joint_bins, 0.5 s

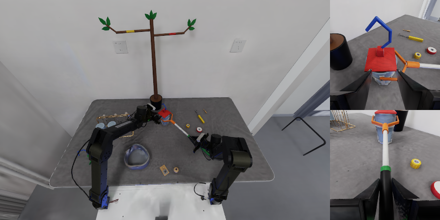R joints -10 97 23 42 -47 -29, 352 -241 57, 67 62 -40, 69 -72 4, 20. L joints -26 116 83 7 19 10, 503 -2 155, 60 -65 -46, -73 -68 2, 44. Camera -125 -22 880, 68 -3 -73, -4 -100 1

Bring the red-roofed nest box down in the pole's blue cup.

128 128 128 129 128 128 0 128 128 128 128 128 128 117
